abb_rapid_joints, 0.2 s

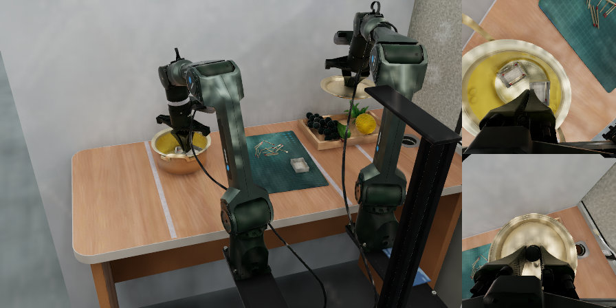R joints -18 95 -84 -2 56 2, 399 -280 194, 45 -14 -88, -31 -95 0, 22. L joints 9 116 -87 -6 67 61, 391 204 56, 0 -11 -99, -75 -66 7, 1. Camera -690 379 734, 81 -23 -54, -27 -96 0
T_ROB_R: MoveAbsJ [-17.7,95.4,-83.9,-2.3,56.4,1.8], vmax, fine, tool0;
T_ROB_R: g_MoveTo 21.8;
T_ROB_L: MoveAbsJ [9.4,116.3,-87.0,-6.5,67.2,61.2], vmax, fine, tool0;
T_ROB_L: g_MoveTo 1.3;

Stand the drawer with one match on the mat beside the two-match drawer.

T_ROB_R: g_MoveTo 10.8;
T_ROB_L: MoveAbsJ [9.6,107.8,-84.6,-7.7,66.4,57.4], vmax, fine, tool0;
T_ROB_L: g_MoveTo 0.0;
